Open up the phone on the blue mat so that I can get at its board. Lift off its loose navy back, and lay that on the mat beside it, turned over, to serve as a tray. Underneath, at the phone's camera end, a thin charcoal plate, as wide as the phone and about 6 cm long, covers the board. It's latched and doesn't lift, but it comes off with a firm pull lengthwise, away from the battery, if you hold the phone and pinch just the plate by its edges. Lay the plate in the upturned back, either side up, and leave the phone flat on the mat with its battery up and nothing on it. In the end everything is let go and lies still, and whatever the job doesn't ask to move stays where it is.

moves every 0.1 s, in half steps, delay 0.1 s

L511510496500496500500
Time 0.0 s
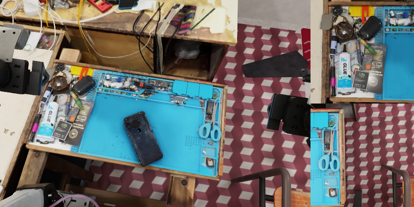C568 R570622291507588546598501483090 L427625313506589546599501485090

L523520494500492500500
L541538489500486500500
L555544489504480500500
L548540493507476499500
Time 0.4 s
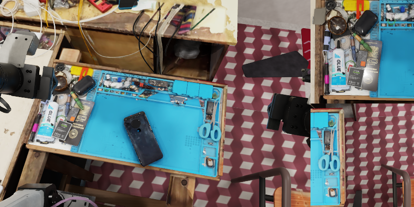C568 R570622291507588546598501483090 L434631311505590543599501486090

L546538496510470498500
L545540500510466498500
L550544498510464498500
L552546499510462498500
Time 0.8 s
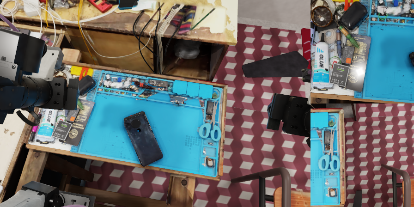C568 R570622291507588546598501483090 L444640308501591542600502493090

L551546501513460497500
L549546500513462497500
L551552501510460498500
L551554501509460500500
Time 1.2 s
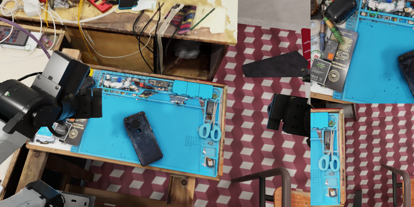C568 R570622291507588546598501483090 L455648305496590544600502505090

L552554499507462499500
L550554498510462498500
L551554496510462498500
L552554494509464500500
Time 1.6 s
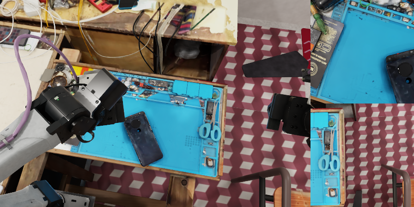C568 R570622291507588546598501483090 L465658303491590543598502518090

L552556494507464499500
L553558493507464499500
L553554493509466500500
L549546495509468500500
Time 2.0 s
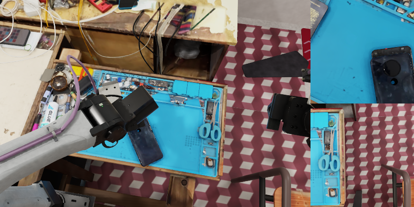C568 R570622291507588546598501483090 L476669301484590541595503530090

L545534500510470498500
L537522503511474496500
L530516503510478498500
L521512502509484500500
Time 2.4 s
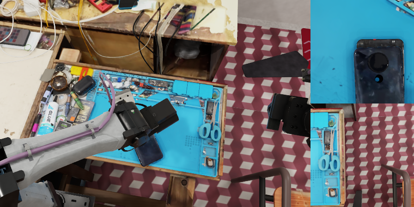C568 R570622291507588546598501483090 L483675300481590541592501540090

L514508503508488502500
L510506503507490504500
L508506502505490503500
L510506503504492504500
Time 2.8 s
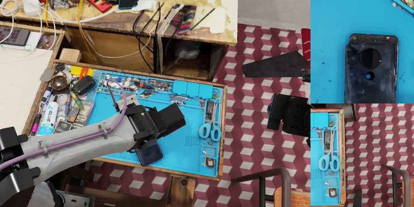C568 R570622291507588546598501483090 L487677299481589541589499545090

L508506502504492504500
L509508500504494504500
L504504502504494506500
L499502502504496506500
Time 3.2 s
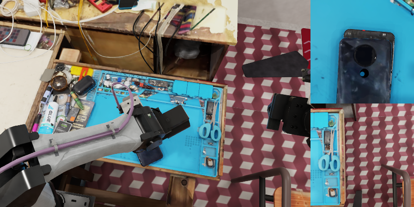C568 R570622291507588546598501483090 L488679299480589540588498547090

L496498503504496506500
L494496504504498506500
L494496504504498506500
L494496504504500506500
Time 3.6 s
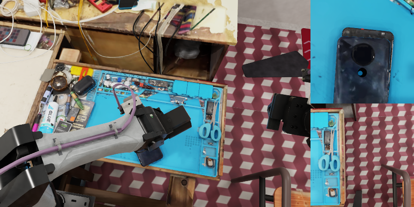C568 R570622291507588546598501483090 L489679299480589541588498548090

L493498501503500508500
L492498498501500507500
L492500498
L494500499
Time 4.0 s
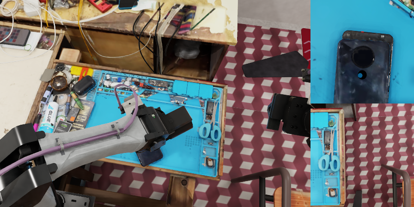C568 R570622291507588546598501483090 L489679299478588542588499548090

hold
hold
hold
hold
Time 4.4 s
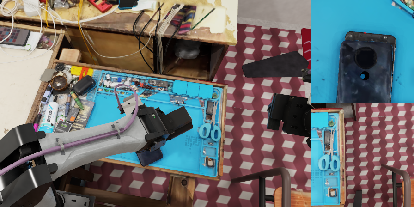C568 R570622291507588546598501483090 L488679299477588542588500548090

L501510498
L502518496501504498500
L505532494501506498500
L504542491499508497500
L506548492498508499500
L510552494499510497500
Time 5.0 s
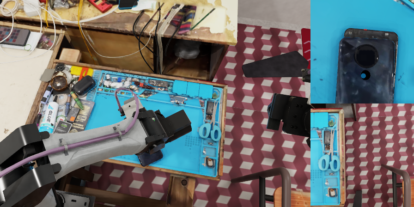C568 R570622291507588546598501483090 L488683298478588542588500547090

L510554494499510497500
L510552494499510497500
L511538496499508497500
L511532496500506496500
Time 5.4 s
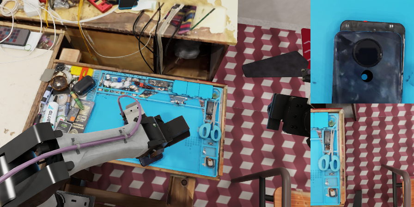C568 R570622291507588546598501483090 L489689298479588543590500545090

L506530496500506496500
L503532495499506497500
L503528495
L503526495
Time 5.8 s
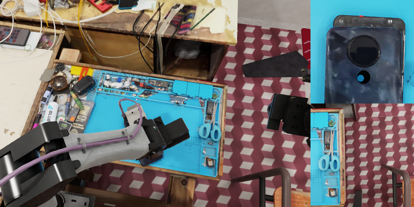C568 R570622291507588546598501483090 L489693298480588543590499544090

L503524495
L500526496
L500526496
L498524495
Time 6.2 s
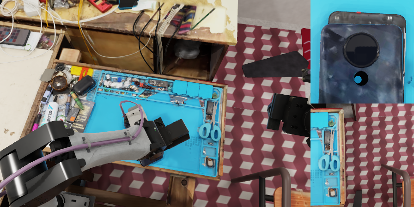C568 R570622291507588546598501483090 L490694298481588544590498544090

L498520495
L498516495
L498512495
L496512494
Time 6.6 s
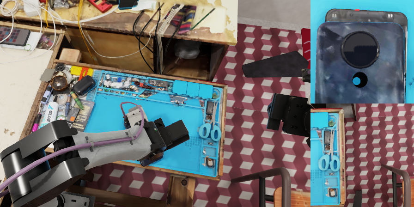C568 R570622291507588546598501483090 L490695298481588544590498544090

L496512494
L496510494
L500506496
L502504496
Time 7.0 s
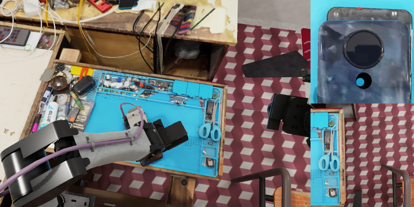C568 R570622291507588546598501483090 L489697298481588544591499542090

L502502496
hold
hold
hold
L501502498
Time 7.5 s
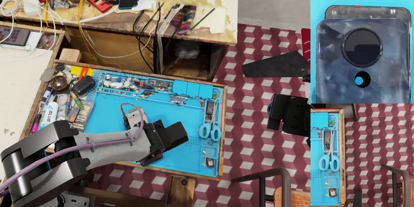C568 R570622291507588546598501483090 L489697297481588544591498542090

L500504500
hold
hold
hold
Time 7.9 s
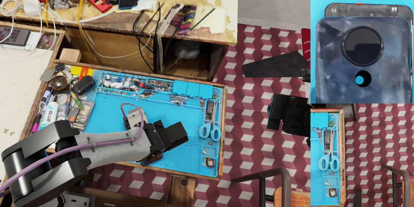C568 R570622291507588546598501483090 L490697297481588543591499542090

hold
L500500500500500500495
L500500500500500500495
L500500500500500500492
L500500500500500500492
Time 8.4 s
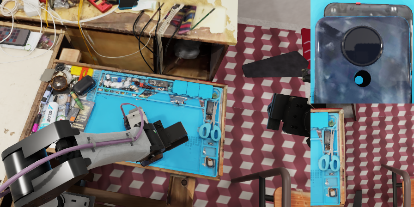C568 R570622291507588546598501483090 L490697297481588543591499542083

L500500500500500500492
L500500500500500500492
L500500500500500500492
L500500500500500500492
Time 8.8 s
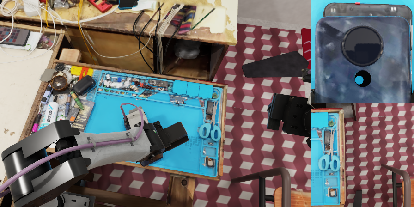C568 R570622291507588546598501483090 L490697297482588543591499541076

L498500499500498500495
L498500499500498500495
L498500499500498500506
hold
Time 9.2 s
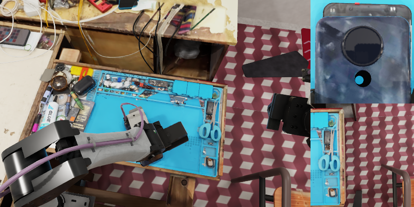C568 R570622291507588546598501482090 L490697297482588543591499541075

R494504504500502504500 L498490499
R488508507502502510500 L498482499
R471518514502504523500 L501462503500500496500
R456526521503506535500 L503442504499500488500
R443532530505508545500 L506424510499502475500
R435534537507508548500 L514414516502506461500
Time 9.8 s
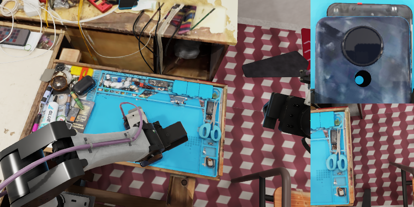C568 R567625292499589546597513478090 L490693297485589542591496541075

R433534540507508553500 L516420521501508453500
R432530542509510554500 L519430521501510449500
R431526544511510555500 L529434523500512446500
R429526545511510555500 L535430524502514443500
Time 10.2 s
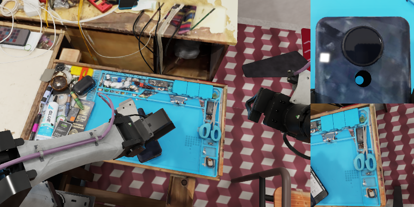C568 R558631296481586548590535473090 L489683299504591541588478541075

R429522543513510555500 L539426526505514440500
R429516543514510554500 L541422525506516438500
R429512543515510555500 L543422526506516438500
R429508543518510554500 L546420529507516436500
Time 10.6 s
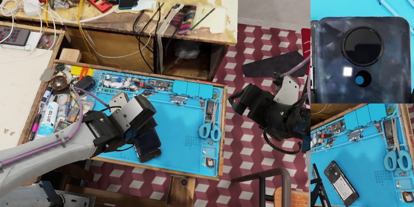C568 R548639302462577551574559467090 L490675302531587539579454540076

R429504543518510554500 L548426530508516435500
R431502544518510554500 L548430530510516436500
R433498545518508554500 L548430533511516434500
R433498545520508554500 L551426537513516433500
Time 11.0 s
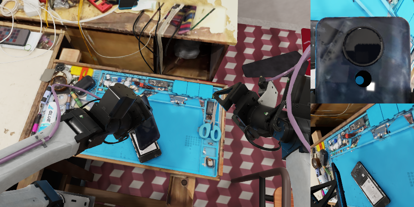C568 R541644305449566555557574464090 L492672305549579537568439540076

R431494544520508554500 L552420539517516430500
R429488543520510554500 L552414539518516428500
R429480543523510554500 L552412539518516428500
R429472543523510554500 L549412540518514428500
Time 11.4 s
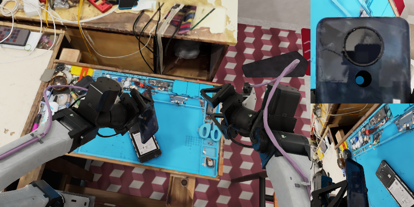C568 R532650309439552560535586462090 L495668310569563535551423539076

R432468542523510552500 L546416538517514430500
R439464541523510549500 L541416534517514435500
R453468537520508541500 L537416529519512444500
R462470532519508534500 L532416525520512450500
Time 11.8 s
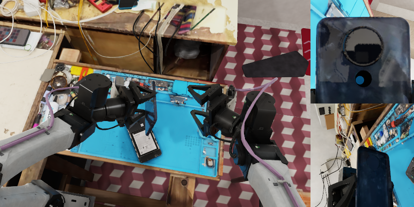C568 R522651313432533565510593464090 L499664315584543533529413539076

R468468529518508527500 L528420520520510454500
R472472524517506524500 L522428520520510461500
R479476521514506521500 L517434515519508467500
R481482515513506518500 L515434514520508470500
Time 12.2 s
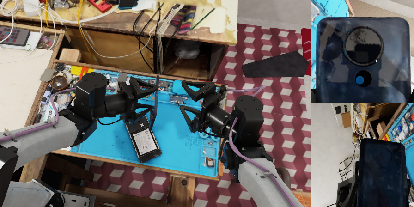C568 R518650316431524568499594466090 L501662316589532532519410538076

R486482511513504511500 L511440510520506474500
R486484511513502511500 L510444512517506475500
R486486511511504510500 L508448511516506477500
R484492510510502512500 L508448511516504477500
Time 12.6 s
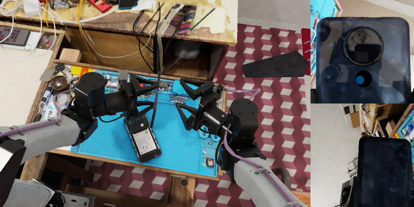C568 R517649317431518570493595469090 L502660318592525531512408538076

R487492505509502509500 L507450508517504479500
R494488504509502504500 L504450506517504484500
R496486503510502503500 L504454504518504487500
R496488503508500502500 L502456505517504488500
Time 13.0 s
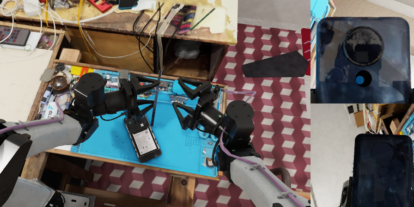C568 R515650318431515570490594469090 L502659318593522531509408538076

R496490500507500499500 L503458504517504488500
R496492500507498499500 L503460504516504490500
R496496498 L503464504515504492500
R498496499 L503470504512502493500
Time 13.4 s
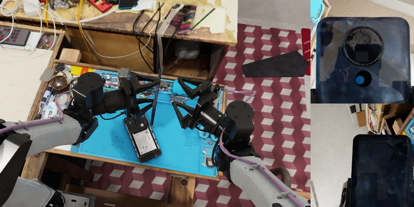C568 R515648318431513571489595471090 L502656318593518530507407535076

L501476503510500494500
L501482503508500497500
L501490503
L499494502
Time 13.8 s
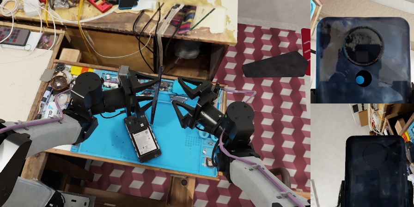C568 R515648318430513571489596472090 L503654318594515530505405531076

L499494502
L499494502
L500496500
hold
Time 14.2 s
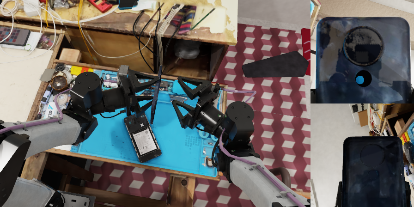C568 R515648318430513571490596473090 L503653318594514531505405530076

hold
hold
hold
hold
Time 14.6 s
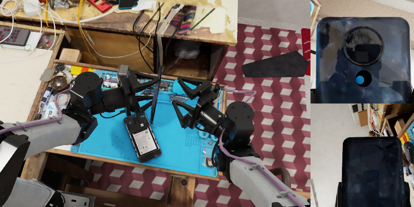C568 R515648318430513571490596473090 L502654318594515531505405531076

hold
hold
hold
R487502498497498501500
R475502497497494501500
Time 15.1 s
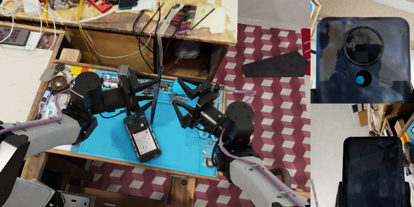C568 R515648318430513571490596473090 L502654318594515531505405531076

R462500490499490502500
R462498490500490500500
R471492495502492501500
R478490496502494501500
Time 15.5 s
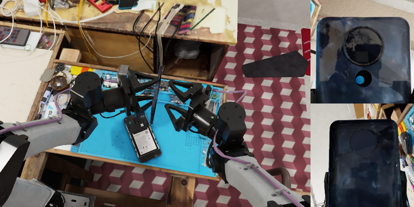C568 R508650315425514565492595471090 L502654318594515531505405531076

R481490497502494501500
R481490497
R483490498502496501500
R488490501
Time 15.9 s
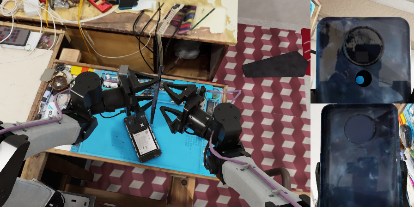C568 R505650313423514563493595470090 L502654318594515531505405531076

R488490501502496501500
R488490501
R490490502
R494488504
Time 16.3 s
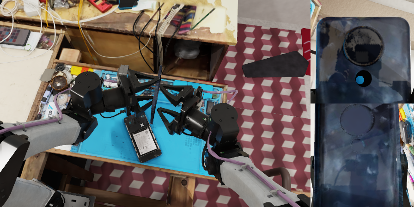C568 R503650312422514561494595470090 L502654318594515531505405531076

R497488505
R499488506
R499488506
R501488507
R501488507
R499488506
R500490504
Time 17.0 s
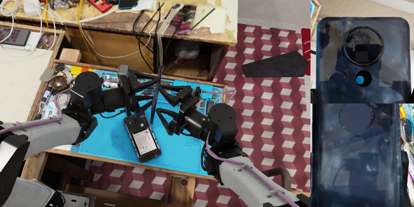C568 R503649313422514561494595470090 L502654318594515531505405531076

R500492504
R501494503
R500496500
hold
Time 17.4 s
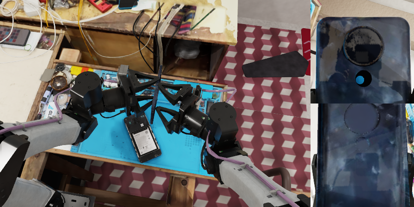C568 R503649313422513561494596471090 L502654318594515531505405531076

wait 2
R497498496500498500500
R492498494500496500500
R487498491500494500500
R483498489502494501500
R485496490502494501500
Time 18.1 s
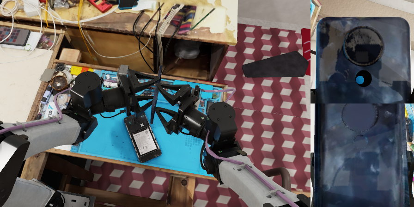C568 R501649313421514560494595470090 L502654318594515531505405531076

R488496492
R493496496
R496496498
R498496499
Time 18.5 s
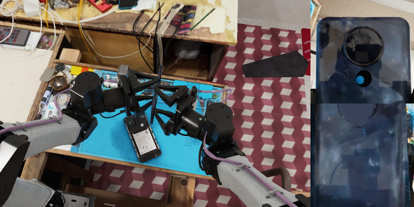C568 R500649312420514559494595470090 L502654318594515531505405531076

R498496499
R498496499502498501495
R498496499502498501495
R498496499502498501492
R498496499502498501492
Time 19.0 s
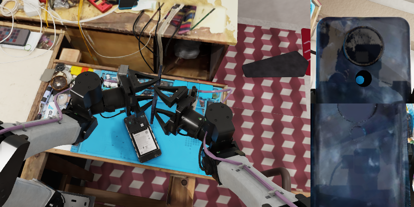C568 R500649312420514559494595470083 L502654318594515531505405531076

R498496499502498501492
R498498499502498501492
R499500497500498500492
R499502497500498500492
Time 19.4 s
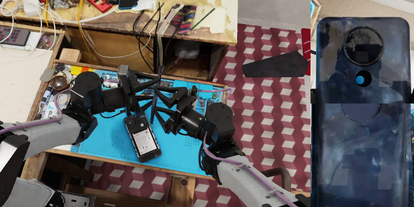C568 R500648312420513559494595471076 L502654318594515531505405531076

R499502497500498500495
R499502497500498500495
R499502497500498500506
hold
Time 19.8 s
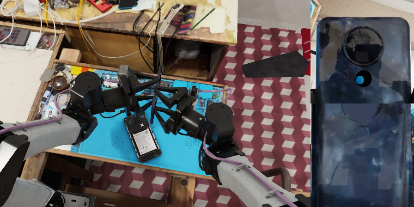C568 R500648312420513559494595471076 L502654318594515531505405531076

hold
hold
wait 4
L502500501500500500514
L502500501500500500514
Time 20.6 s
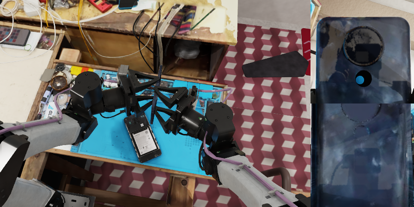C568 R500648311419512557494596471076 L503654318594515531505405531084

L499500502500500500510
R504504506499506497500
R505504507499508497500
R505504507499508497500
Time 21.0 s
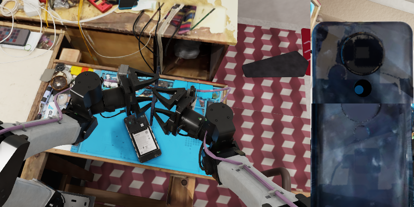C568 R499648311418512556494596471076 L503653319594515531505405530088

R505504507498506499500
R504504504
R503504504 L490502502
R502504501 L479502503
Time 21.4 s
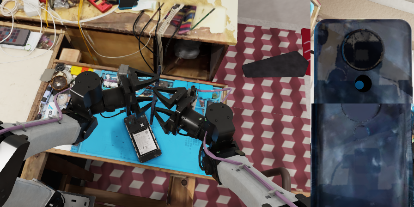C568 R500648311419512558494596471076 L502653319594515531505405530088

R510504498 L458504504499500502500
R518504495499500497500 L444506501497504505500
R529510492501496489500 L450516489494508517500
R536514486504492484500 L461532476488510530500
